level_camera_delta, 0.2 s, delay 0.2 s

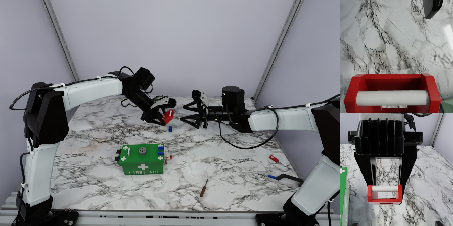R 64 427 506, -96 19 23, 20 -13 97, 61. L -19 476 516, 66 75 -4, -19 11 -98, 37. Camera 643, 1 65 76, 100 -1 0

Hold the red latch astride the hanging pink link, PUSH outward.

R498508493498497500499 L500501500500500500463
